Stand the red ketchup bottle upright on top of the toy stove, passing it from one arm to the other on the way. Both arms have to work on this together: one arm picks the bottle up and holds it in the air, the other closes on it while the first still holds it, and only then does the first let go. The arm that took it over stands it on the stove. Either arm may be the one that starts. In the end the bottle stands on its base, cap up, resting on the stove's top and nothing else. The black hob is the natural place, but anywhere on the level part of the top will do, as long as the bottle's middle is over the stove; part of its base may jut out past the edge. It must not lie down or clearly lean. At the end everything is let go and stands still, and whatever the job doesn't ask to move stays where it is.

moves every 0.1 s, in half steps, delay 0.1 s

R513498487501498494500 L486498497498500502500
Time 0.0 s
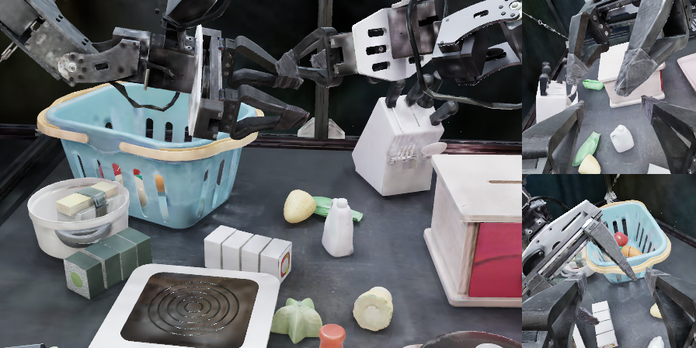C524 R509548425420525555560515579058 L511557423598519511506526404058

R526496476501496488500 L471498495496500502500
R539492446500486480500 L450492483492502503500
R546492415498478474500 L437490470488506503500
R543500398495470472500 L432496456486510505500
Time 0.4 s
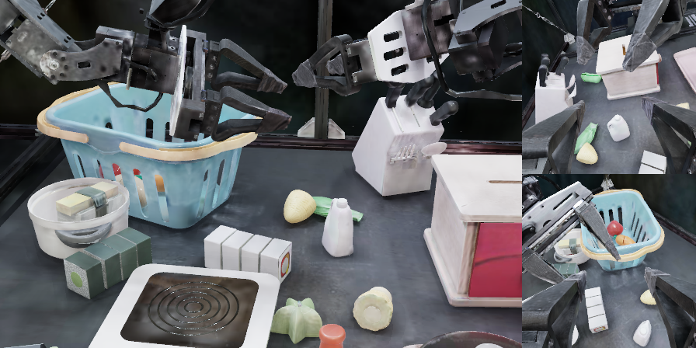C524 R515550419422535552557506582058 L504558421597523510505522403058

R538508392493466472500 L433502452489512507500
R532518391493462472500 L437508446489514509500
R530522391491458473500 L439512443489514509500
R524528391492456475500 L442516441489516511500
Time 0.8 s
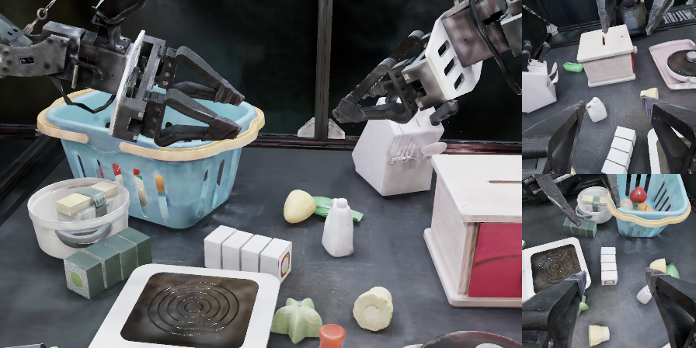C524 R521554402422552535538496592058 L492559412596528501497515401058

R520532392490456477500 L444520439491516511500
R516538392490456479500 L446522439491518511500
R514542394490454481500 L448526437491520513500
R509552401488456483500 L452530438491520515500
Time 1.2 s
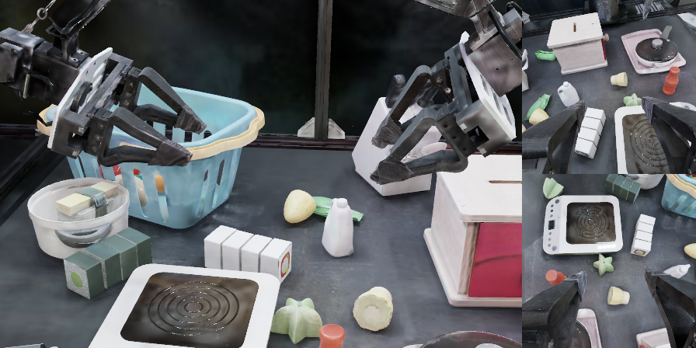C524 R525561385425565512510494599058 L482563402593535489486508401058

R503564405488458481500 L452534438494520517500
R497566424490466483500 L461532443496518516500
R492564440491474485500 L465534451496516516500
R486544461491484493500 L477528468497510514500
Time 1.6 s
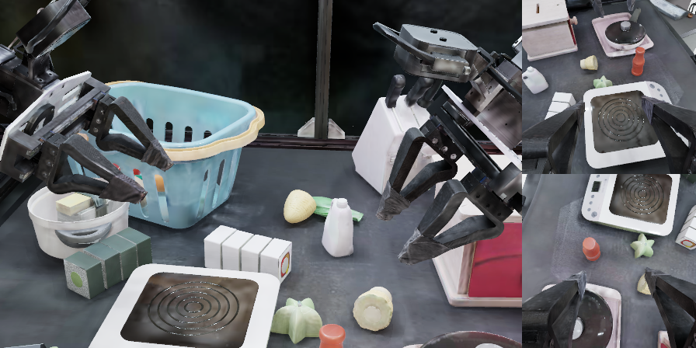C524 R526574373434575493486497599058 L475568392588543478475502403058

R484530475494492497500 L486524479499506512500
R483508486494498501500 L493516489501504508500
R485496491 L499508494
R485488491499498506500 L500504496
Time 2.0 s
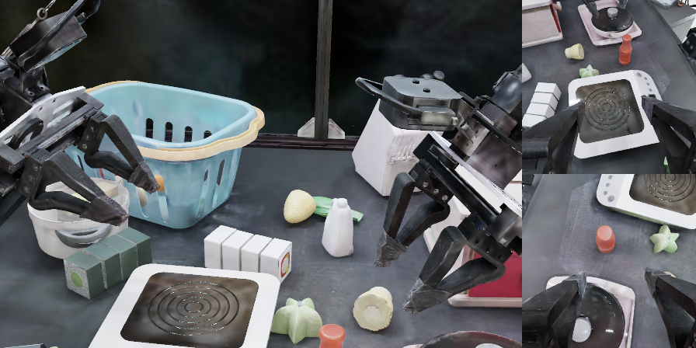C524 R526580370438578489483501599058 L473571390585547476472500404058

R485484493499498506500 L502504498
R486486495499498506500
R486486495499500506500
R486486495499500506500
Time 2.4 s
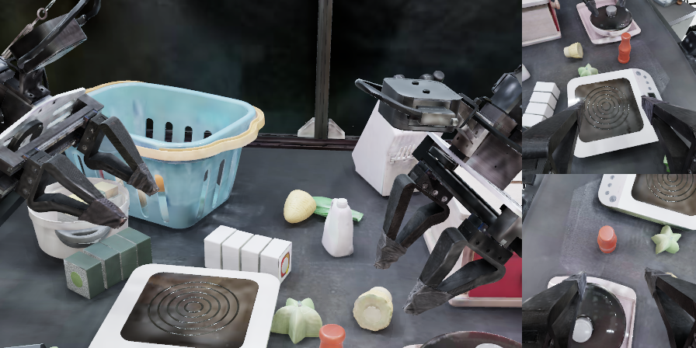C524 R526580370438577488482501598058 L473571390585547476472500404058

R486486495499500506500
R486484495499500506500
R486486495499500506500
R486486495499500506500
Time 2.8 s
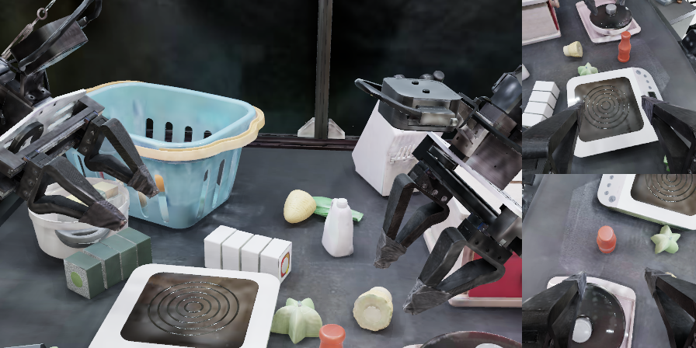C524 R526580370438577489483500598058 L473572390584548476472500404058

R486486495499500506500
R485486493499500506500
R485486493499500506500
R485484493499498506500 L502496500
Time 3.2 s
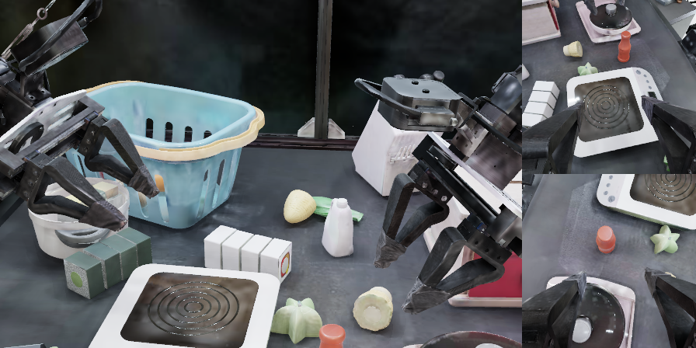C524 R526580370438577489483500599058 L473572390584548476472500404058

R486486495499500506500
R486484495499500506500
R485484493499500506500 L502496500
R485484493499500506500 L502496500
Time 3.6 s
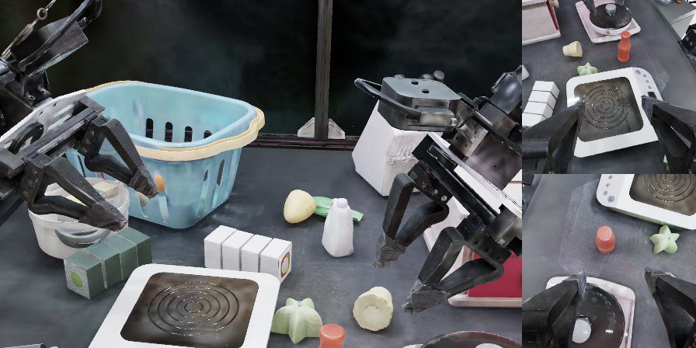C524 R526580370438577489483500599058 L473572389584548475472500404058

R485486493499498506500 L502496500
R487486493499498506500
R485486493499500506500
R485486493499500506500
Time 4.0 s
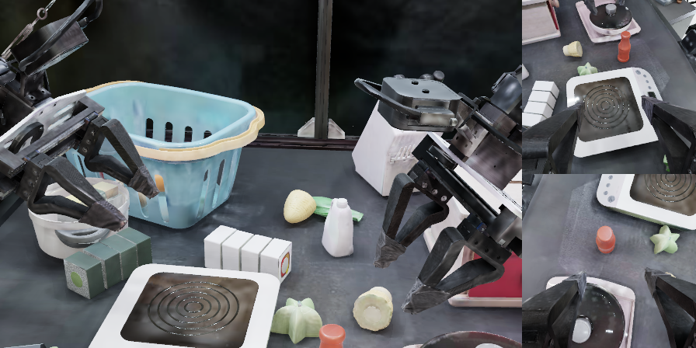C524 R526580370438577489483500599058 L473572390584548475472500404058

R487486493499498506500
R485486493499498506500
R487486493499498506500
R487486493497500506500
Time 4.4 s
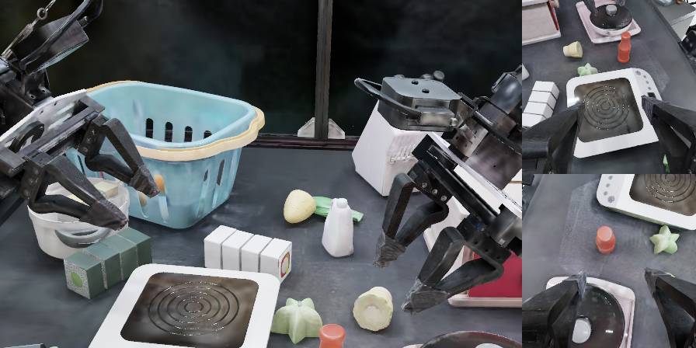C524 R526580370438577489483500599058 L473571389584548475472500404058

R487486495499500506500
R487488495
R487488495
R487488493
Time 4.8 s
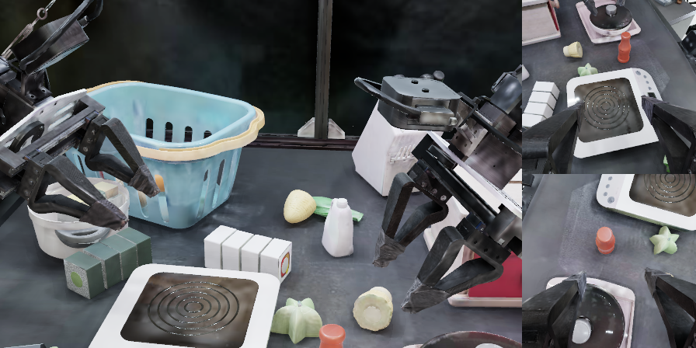C524 R526580370437577489483500599058 L473571389584548475472500404058

R487486495
R472496484498498504500
R457502474499496506500
R441518467499494506495
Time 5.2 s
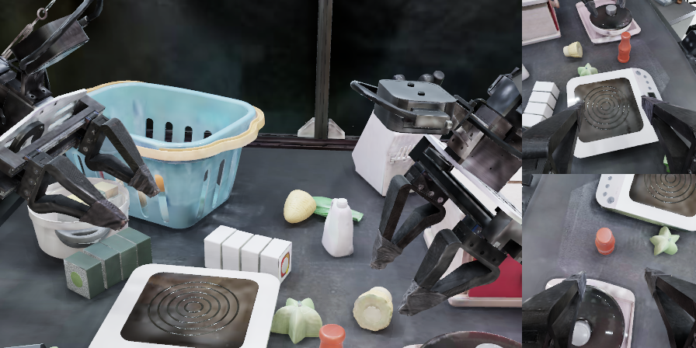C524 R524581369438578489483500599058 L473571389584548475472500404058

R434532464497494506495
R437534472497496506491
R446530477499498506494
R456516482499498508491
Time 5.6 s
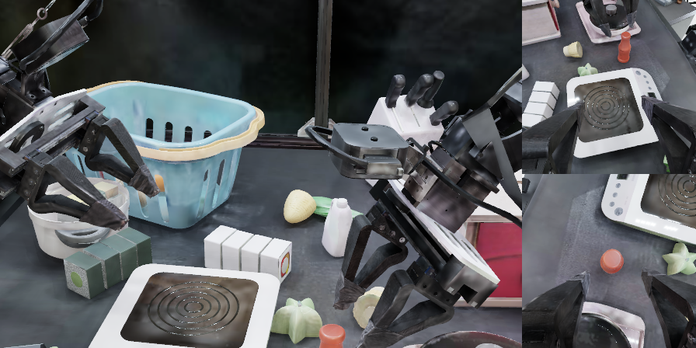C524 R516590366438578488481501598048 L473571389584548475472500404058

R464506481499498508494
R474494484499498508460
R481486486499498506460
R485482487499498506471
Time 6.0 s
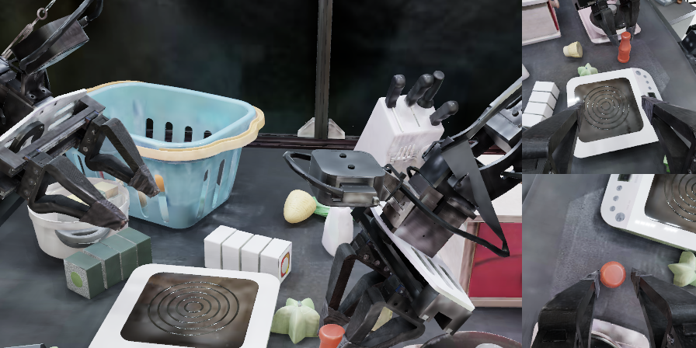C524 R513593366438578488481500598019 L473571389584548475472500404058

R487482487497498506482
R487482487497498508483
R487482487499498506483
R487462491499498506490
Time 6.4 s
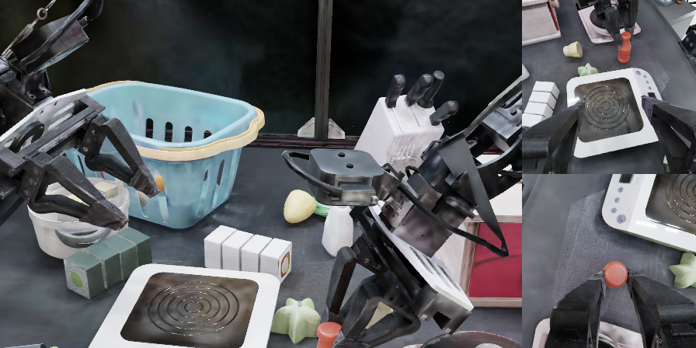C524 R513592365438577488481500598018 L473571389584548475472500404058

R487438491499498506490
R472398501499502508490
R455366514497506510490
R431372540497512510490 L500504502
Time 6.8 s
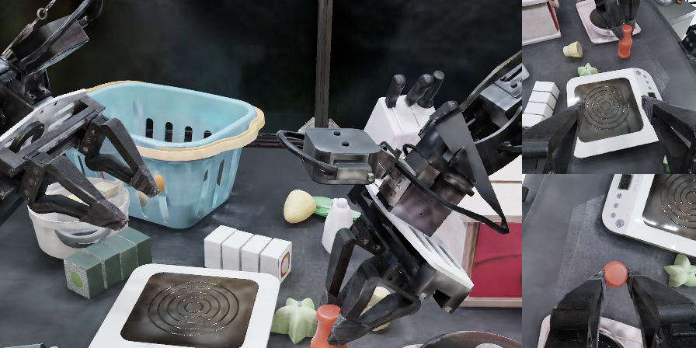C524 R511583366439579489482500598018 L473571389584548475472500404058

R413388562497516510490 L502510502500498502500
R401416577499520510490 L507516507500496504500
R397444582499520508490 L509522509501496506500
R405466575501516508490 L509522509501496506500
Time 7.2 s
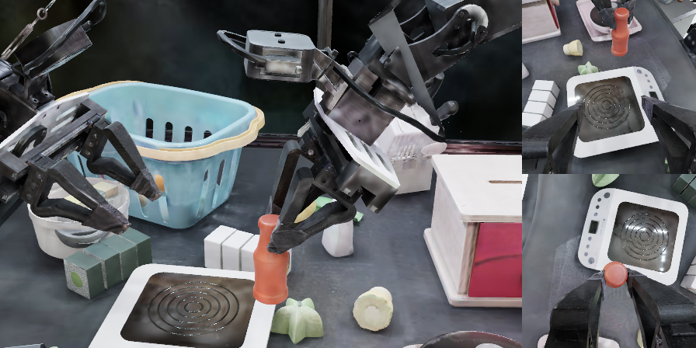C524 R497571378437578495493500600018 L474574389583549476472501404058

R412474566499514508490 L509518511501494506500
R432478546499510508490 L509512511500494504500
R447480531499506506490 L509508509
R465476513501502508490 L507502507
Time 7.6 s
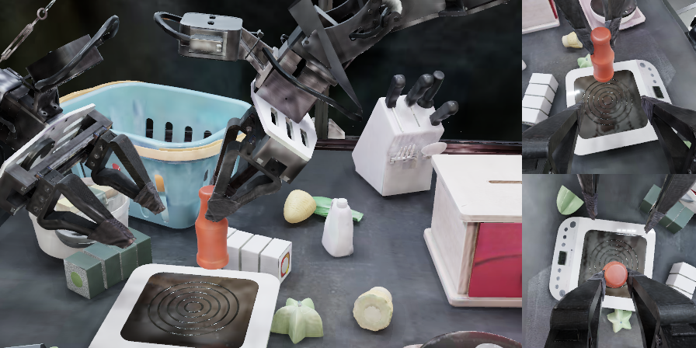C524 R487572389437578500501501600018 L474577390582552477473500404058

R478474502501500508490 L507498507
R484472496501498508490 L505496508
R486472495499500508490 L505496508
R486472495499500508490 L505498508
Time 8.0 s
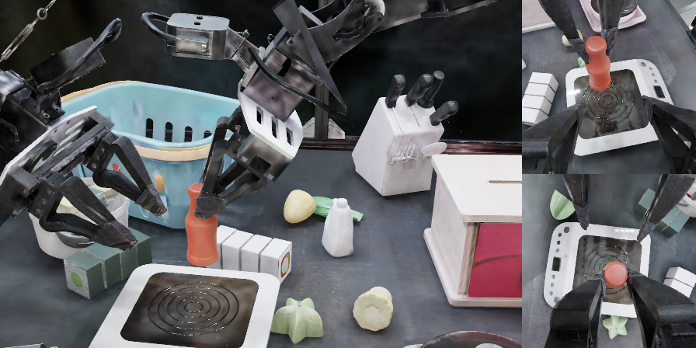C524 R485572390438578501501500600018 L474577390582552477473501404058

R486474495499500508490 L505498508
R486472495499500508490 L505498508
R486472495499500508490 L505496508
R486472495499500510490 L503498506
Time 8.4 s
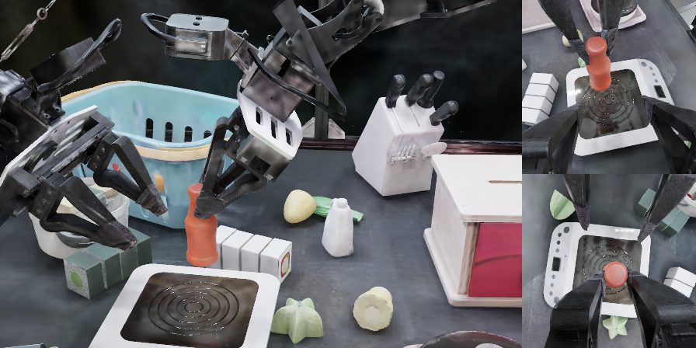C524 R485572390438578501501500600018 L475577390582552477473501404058

R486472495499500510490 L505496506
R486472495499500510490 L505496506
R489474495499498508490 L503498508
R489474495499498508490 L503498506
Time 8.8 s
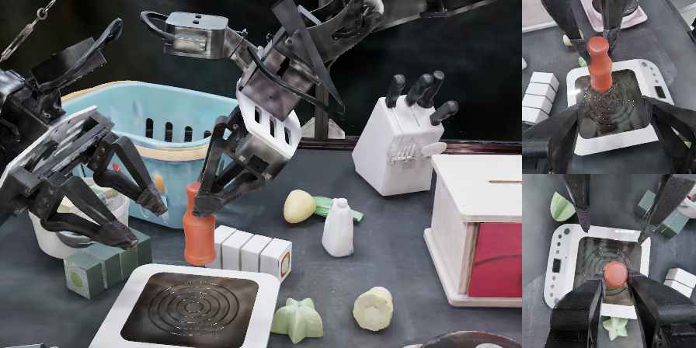C524 R485572389437578500501501600018 L475577390582552478473501404058

R490474497501500508490 L503500506
R490474497501500508490 L503498506
R490474497501500508490 L505496506
R489474495499500508490 L503498506
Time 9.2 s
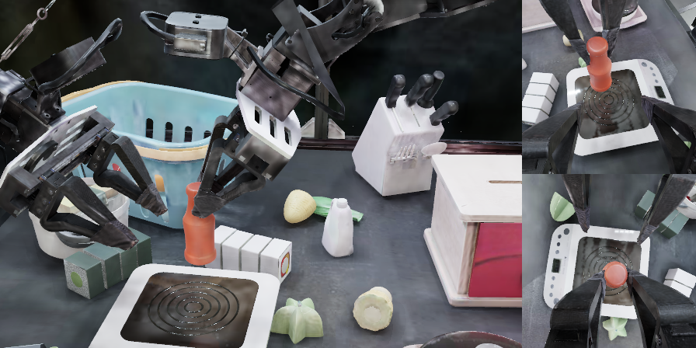C524 R485572390437578501501500600018 L475577390582552478474500404058

R490474497499500508490 L503498506
R490474497499500508490 L503498506
R489474495499498508490 L503498506
R489474495499498508490 L503498506
R489474495499500508490 L503498506
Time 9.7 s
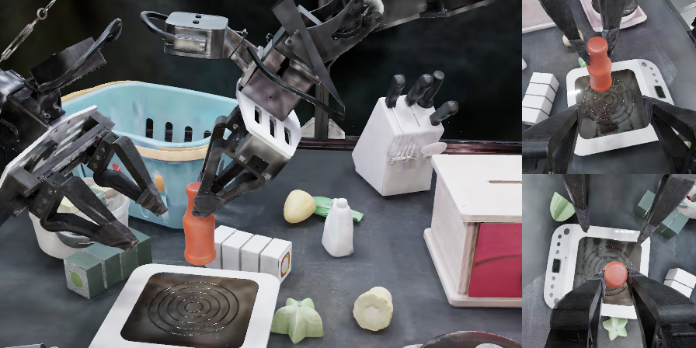C524 R485572390437578500501500600018 L475577390582552478473501404058

R489474495499500508490 L503498506
R489474495501498508490 L503498506
R490474497501498508490 L503498506
R489474495499500508490 L525508506500496500494
R490474497499500508490 L547514508500494500494
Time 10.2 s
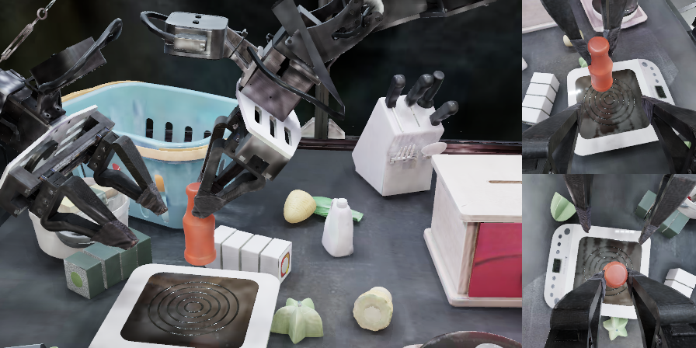C524 R485572390437578500501500600018 L477578391582553478474501403055

R489474495501498508490 L563520504
R489474495501498508490 L568520502502496498500
R490474497499500508490 L556512499
R489474495499500508490 L542506500
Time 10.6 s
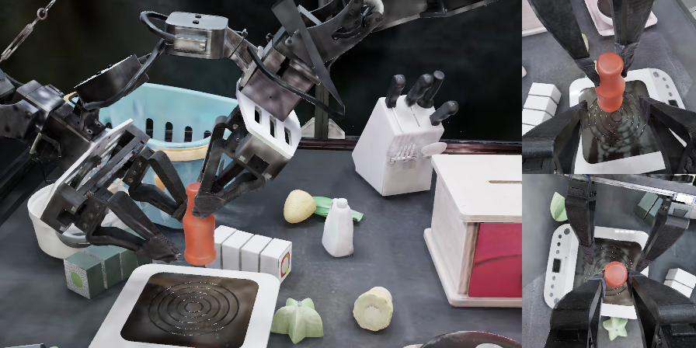C524 R485572390437578501501500600018 L486581390582553480475502403053

R489476495499500506490 L524500504500498498460
R489476493499498508490 L512496503500498498460
R489474495501498508490 L505496506500498498460
R489474495499500508490 L502494504500498498474
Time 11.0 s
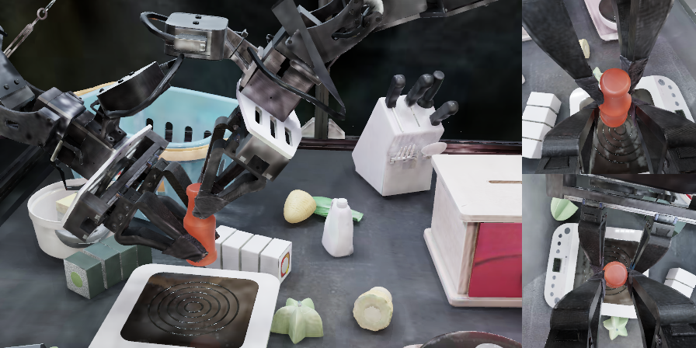C524 R485572390437578500501500600018 L488582390583553480475502403026

R489474495499500508490 L502496504500498498475
R487472495499500508490 L502496504500498498475
R487472495499500508490 L502496504
R487474495499500508490 L502496504
